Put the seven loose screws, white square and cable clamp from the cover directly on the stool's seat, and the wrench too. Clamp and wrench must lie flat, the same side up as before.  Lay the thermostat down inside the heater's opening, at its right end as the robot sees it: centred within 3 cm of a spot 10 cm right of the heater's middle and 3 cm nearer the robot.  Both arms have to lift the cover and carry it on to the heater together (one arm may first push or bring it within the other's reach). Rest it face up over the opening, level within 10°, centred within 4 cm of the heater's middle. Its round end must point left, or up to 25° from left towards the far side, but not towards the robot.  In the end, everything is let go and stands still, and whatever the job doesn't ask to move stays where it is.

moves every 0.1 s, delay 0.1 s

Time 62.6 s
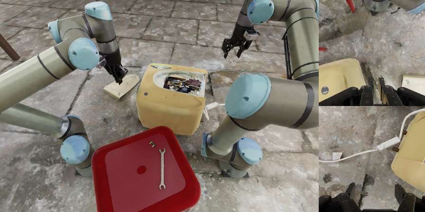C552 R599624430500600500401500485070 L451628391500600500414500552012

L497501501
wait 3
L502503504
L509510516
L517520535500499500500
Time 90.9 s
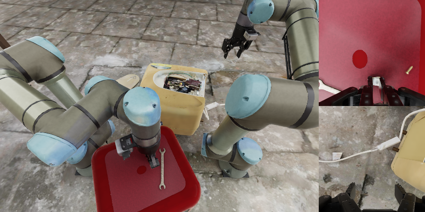C552 R599624430500600500401500485070 L492639301500600500463500593014

L499501501500500500514
L499501500500500500510
L500501500500500500510
hold
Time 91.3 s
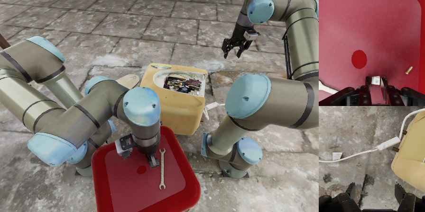C552 R599624430500600500401500485070 L492639301500600500463500593023

hold
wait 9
L500494500
L499488500
L500475500500500500488
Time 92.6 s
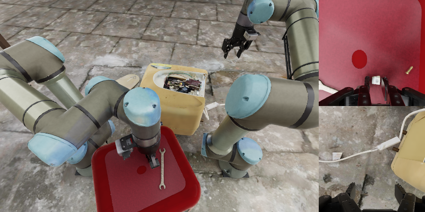C552 R599624430500600500401500485070 L492639301499600500463500593023

L500468500500500500488
L501476500500500499489
L500490500
hold
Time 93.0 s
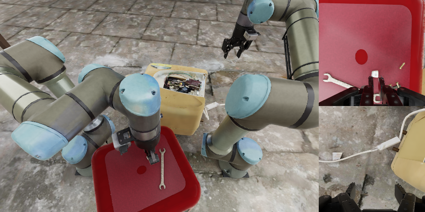C552 R599624430500600500401500485070 L492630301500600500463500593012

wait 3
L501499502500499500500
L505499510500494500500
L511498523500486500500
L517497537500477500500
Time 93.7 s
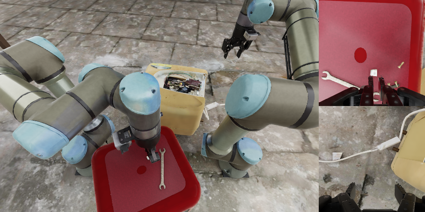C552 R599624430500600500401500485070 L493630303500600500459500591012

L521496549500471500500
L522496561500465500500
L520497573500460500500
L516497583500456500500
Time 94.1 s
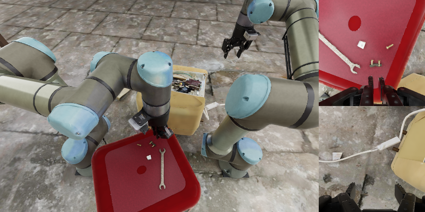C552 R599624430500600500401500485070 L500629322500600500428499570012

L510497593500453500500
L503497600500450500500
L493498605500449500500
L483499607500449499500
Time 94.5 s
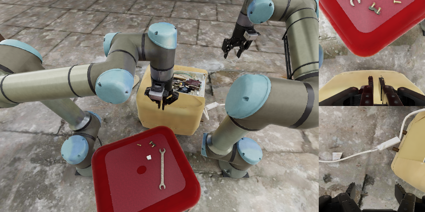C552 R599624430500600500401500485070 L503628356499600500401499517012

L473499606500450499500
L464500602500451500500
L457500596500453500500
L451501587500456500500
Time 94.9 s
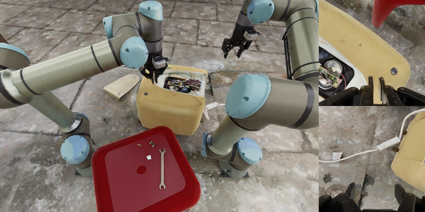C552 R599624430500600500401500485070 L493628393500600500411500455012

L449501577500461500500
L451501565500466500500
L457501551500473500500
L467501537500479500500
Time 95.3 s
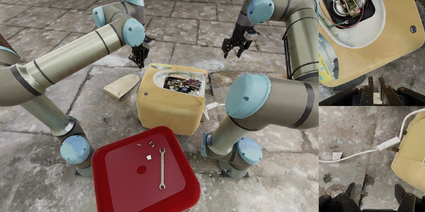C552 R599624430500600500401500485070 L475629420500600500442500419012

L479500522500488500500
L491500510500494500500
L498500503
hold
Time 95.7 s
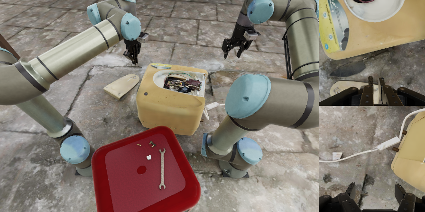C552 R599624430500600500401500485070 L468629428500600500454499411012

hold
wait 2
L501506509500498500500
L503525533500492500500
L502554565499484501500
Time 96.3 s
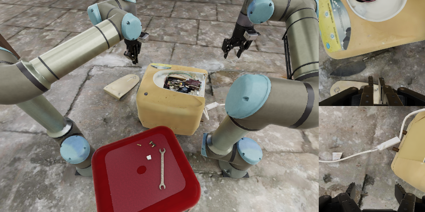C552 R599624430500600500401500485070 L468630430500600500456500410012

L495584594498476502500
L480610609497471503500
L482577573498480502500
L470586569498480501500
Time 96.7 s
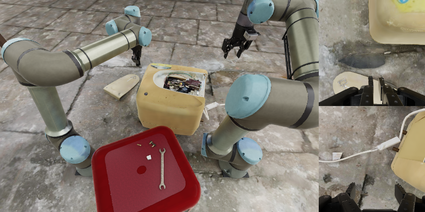C552 R599624430500600500401500485070 L465660462498600497484497401012

L458598570499478501500
L461589560498480501500
L460579545498483502500
L461571536499485501500
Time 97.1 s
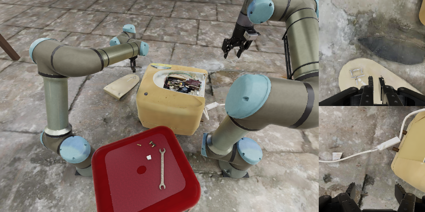C552 R599624430500600500401500485070 L453691484497600495508495400012

L459573535499485501500
L481533514500493500500
L495509502
hold
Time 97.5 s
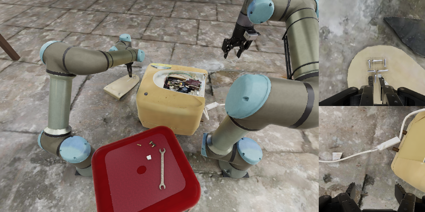C552 R599624430500600500401500485070 L442710494497600493522494403012

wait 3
L500500499499501501500
hold
hold
L501502500
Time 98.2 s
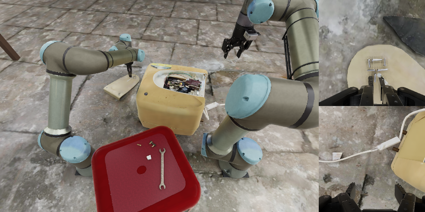C552 R599624430500600500401500485070 L442710494496600493521494403012

L501503500
L500503499
L500503499
L500502500
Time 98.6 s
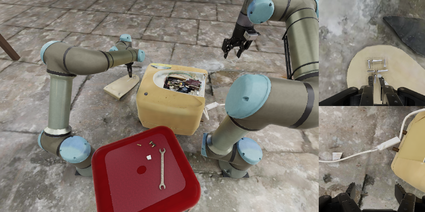C552 R599624430500600500401500485070 L442711494496600493521493402012

hold
L500502500
hold
L500502500
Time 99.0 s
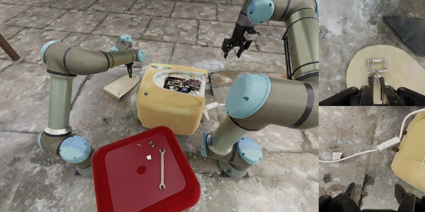C552 R599624430500600500401500485070 L442711494496600493521493402012

L500502500
L500502500
L500502500
L500502500
L500502500
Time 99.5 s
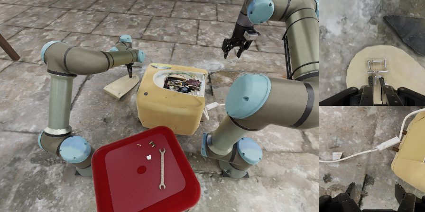C552 R599624430500600500401500485070 L442712494496600493521493402012

L499502500
L499502500
L500502500
L500502499
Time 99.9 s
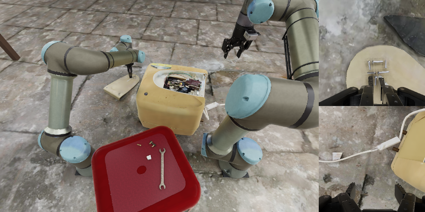C552 R599624430500600500401500485070 L442712494496600493521494402012

L499502499
L499502499
L500502500
hold
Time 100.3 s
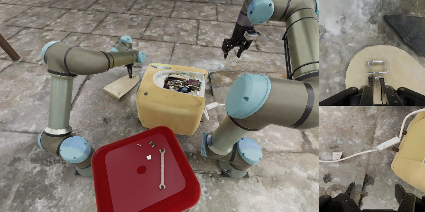C552 R599624430500600500401500485070 L442713494496600493521493402012

L500502500
hold
L499502500
L500500500
hold
L500499499
hold
L500499499500500500488
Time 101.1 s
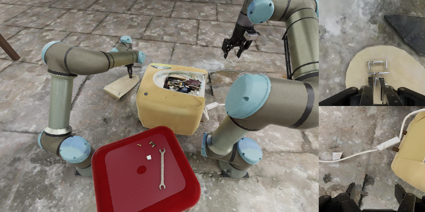C552 R599624430500600500401500485070 L442713494496600493521494402012

L500499500500500500488
L500499500500500500488
hold
hold
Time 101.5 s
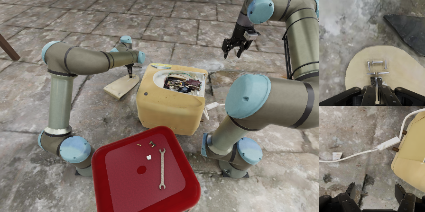C552 R599624430500600500401500485070 L442713494496600493521494402004

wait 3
L500488499
L501476498
L506456490501503500496
L511447482501505499496
L516442473501508499496
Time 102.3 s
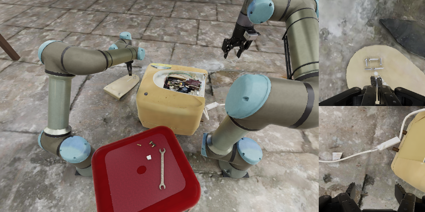C552 R599624430500600500401500485070 L443704492496600493519494402004

L518445469501509499496
L520446466501510499496
L519446465502510499496
L519447466501509498496
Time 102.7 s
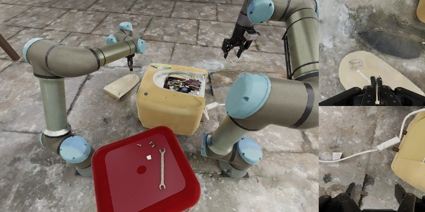C552 R599624430500600500401500485070 L450683481497600495508495400004

L519447466502510499496
L519447466501510499496
L520445466502510499496
L519446466501509498496
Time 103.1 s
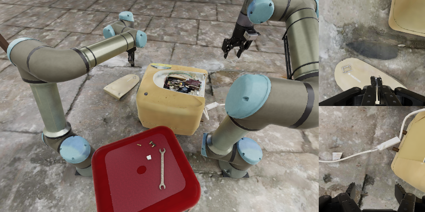C552 R599624430500600500401500485070 L456664468498600497496497400004

L520445467502509498496
L519446467501509499496
L520446467501510499496
L517453471501508499496
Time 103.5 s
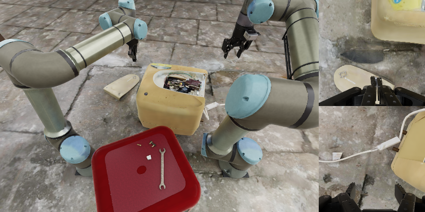C552 R599624430500600500401500485070 L463644456499600498485498401004

L514461476502507499496
L507479487501504499496
L503491495
hold
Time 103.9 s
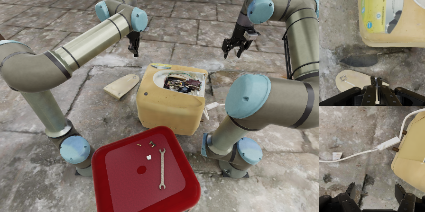C552 R599624430500600500401500485070 L467632449500600500477500403004

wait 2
L504499497
L512499488500504500496
L525497474500509500496
L536496459500516500496
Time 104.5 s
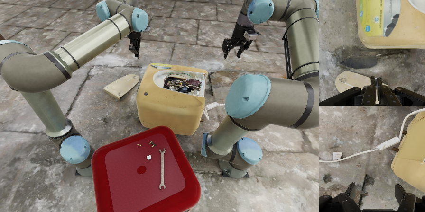C552 R599624430500600500401500485070 L470632447500600500475500403004

L545495444500520500496
L550496431500524500496
L551496418500527501496
L549496408500531501496
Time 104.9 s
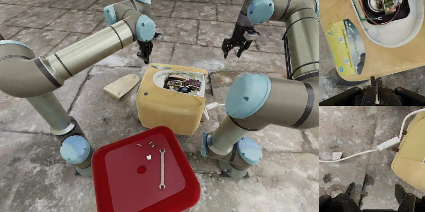C552 R599624430500600500401500485070 L486630426500600500451500413004

L544496399500534500496
L536498393500536500496
L527499388500537500497
L516501387500538500500
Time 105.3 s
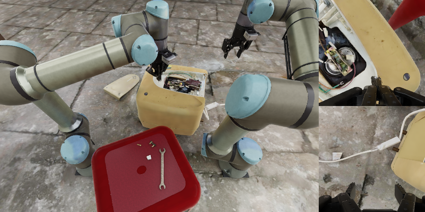C552 R599624430500600500401500485070 L502629389500600500419500441002

L505503389500538500500
L495505393500538500500
L486506399500538501498
L478507408500537501498
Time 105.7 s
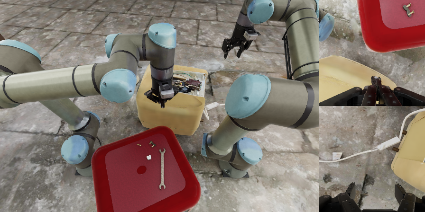C552 R599624430500600500401500485070 L503630349500600500401500486002

L473508418500535501498
L470509428500533500498
L469510438500530500498
L469510449500527500498
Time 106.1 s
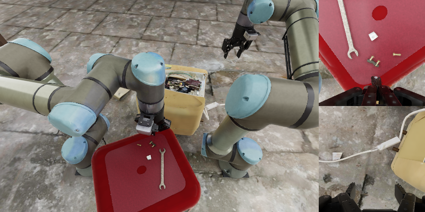C552 R599624430500600500401500485070 L494633320500600500404500529002

L471509460500523500498
L475508469500519500498
L481506478500514500498
L489504487500508501498
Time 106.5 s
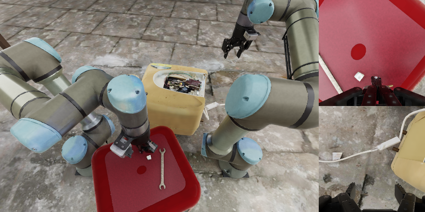C552 R599624430500600500401500485070 L484635305500600500416500554002

L495502495500504501498
L498502499
hold
hold
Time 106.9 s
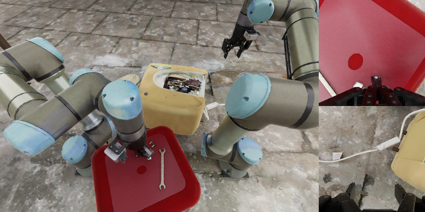C552 R599624430500600500401500485070 L482636303500600500419500559002

hold
L499504500
L499506500
L500507500
L500506500
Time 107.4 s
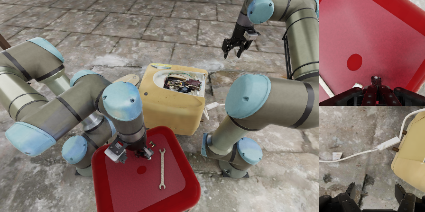C552 R599624430500600500401500485070 L482637303500600500419500559002

L500505500
L500505500
L500503500
hold
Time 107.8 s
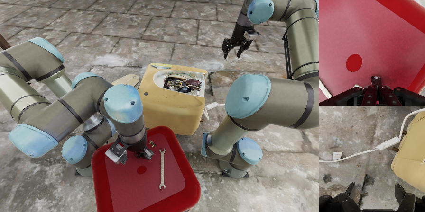C552 R599624430500600500401500485070 L482639303500600500419500559002

L500500500500500500514
L500500500500500500510
L500500500500500500510
hold
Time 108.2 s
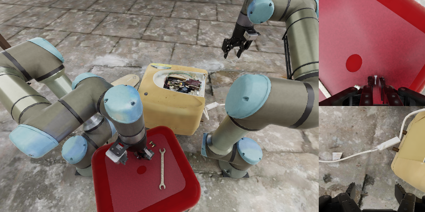C552 R599624430500600500401500485070 L482639303500600500419500559013

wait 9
L500494500
L500488500
L500476500
L500469500
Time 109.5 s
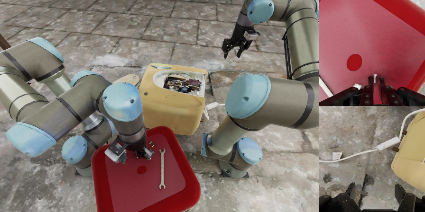C552 R599624430500600500401500485070 L482637303500600500419500559012

L500477500
L501490500
hold
hold
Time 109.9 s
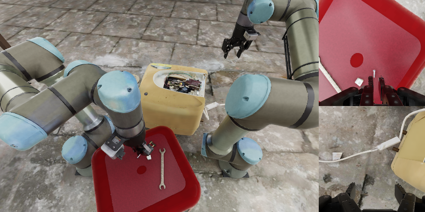C552 R599624430500600500401500485070 L482630303500600500419500559012

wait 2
L502499502
L505498508500498500500
L511497517500496500500
L517497528500493500500
L522496538500492499500
L524495549500490499500
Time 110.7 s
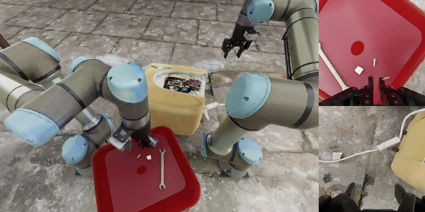C552 R599624430500600500401500485070 L486629310499600500416500554012

L525495559500489500500
L524495570500488500500
L520496579500487500500
L514496587500487500500
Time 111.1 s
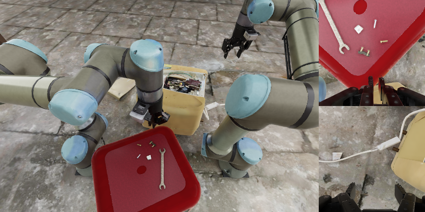C552 R599624430500600500401500485070 L495628333500600500409500542012

L506498594500486500500
L498498599500486500500
L488500602500485500500
L479500601500486500500
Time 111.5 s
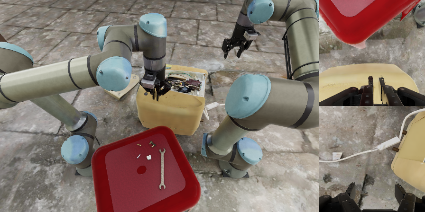C552 R599624430500600500401500485070 L497627367500600500403500525012

L470501599500487500500
L463502593500488500500
L458503585500488500500
L456503574500489500500
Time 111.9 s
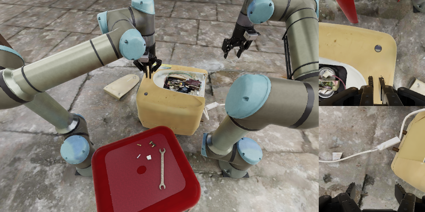C552 R599624430500600500401500485070 L486627402500600500400500509012

L457502563500491500500
L462502550500493500500
L470502537500494500500
L481501522500496500500
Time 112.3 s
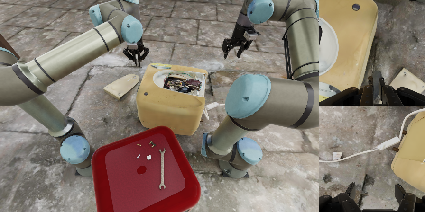C552 R599624430500600500401500485070 L471628424500600500400500498012

L492500510
L498500502
hold
hold
